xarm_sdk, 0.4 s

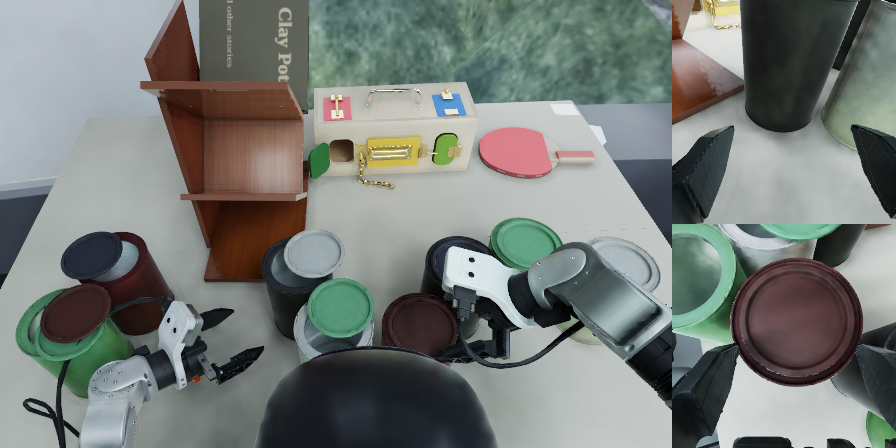R 289 -107 155, 11 63 -77, 98 -20 -2, 80. L 320 170 74, 61 -75 -26, -75 -65 11, 81. Camera 7 7 674, 65 4 -76, 3 -100 -3
right.set_servo_cartesian([288.9, -107.1, 154.7, -178.3, -39.7, 77.5])
right.set_gripper_position(841)
left.set_servo_cartesian([320.2, 169.7, 73.8, 157.9, -73.6, -27.8])
left.set_gripper_position(850)

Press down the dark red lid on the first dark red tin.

right.set_servo_cartesian([288.5, -109.7, 163.6, -178.5, -39.6, 77.6])
right.set_gripper_position(850)
left.set_servo_cartesian([320.2, 169.9, 73.8, 158.0, -73.6, -27.9])
